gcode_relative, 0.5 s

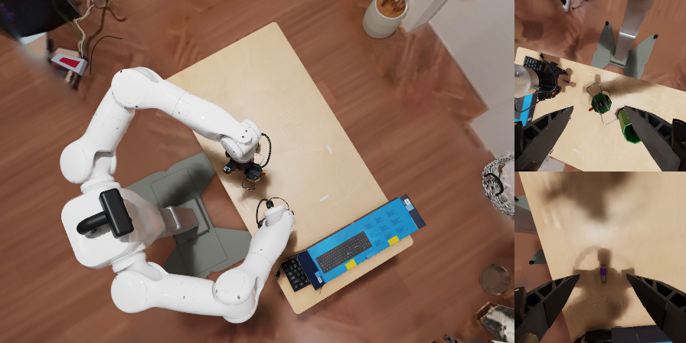R 448 -214 54, 0 0 -100, 100 -5 0, 78. L 419 6 277, -10 -19 -98, -35 92 -14, 82. Camera 388 -162 1407, 6 12 -99, 90 -43 0

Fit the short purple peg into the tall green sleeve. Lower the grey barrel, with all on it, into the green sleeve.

T1 G91 G1 X-0.4 Y0.6 Z0.7 A0.1 B0.1 C-0.1 S77.7
T2 G91 G1 X21.9 Y-0.7 Z-58.0 A7.0 B-4.2 C-10.3 S82.4
